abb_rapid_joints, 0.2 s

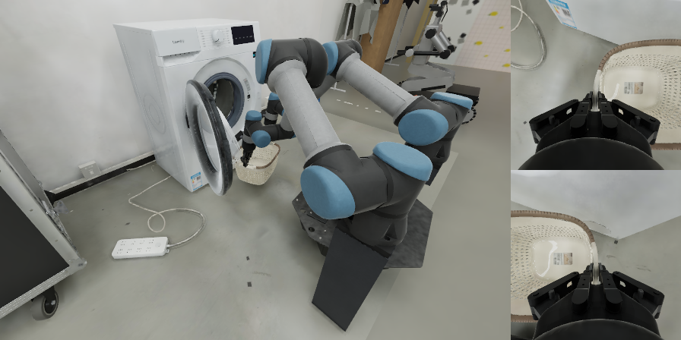R joints -189 -19 70 -149 -85 -28, 799 -214 228, 15 6 -99, 34 -94 -1, 10. L joints -208 -25 86 -157 -83 -48, 699 63 227, 16 6 -99, 34 -94 0, 10. Camera -64 766 948, 56 -57 -60, -71 -70 0
T_ROB_R: MoveAbsJ [-188.7,-18.9,69.7,-149.0,-85.1,-28.0], vmax, fine, tool0;
T_ROB_R: g_MoveTo 10.3;
T_ROB_L: MoveAbsJ [-208.4,-24.8,85.5,-157.3,-82.5,-47.6], vmax, fine, tool0;
T_ROB_L: g_MoveTo 10.4;

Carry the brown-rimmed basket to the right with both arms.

T_ROB_R: MoveAbsJ [-191.8,-23.5,74.9,-149.7,-85.0,-29.2], vmax, fine, tool0;
T_ROB_R: g_MoveTo 0.3;
T_ROB_L: MoveAbsJ [-211.3,-27.9,86.1,-154.6,-82.4,-49.0], vmax, fine, tool0;
T_ROB_L: g_MoveTo 0.0;
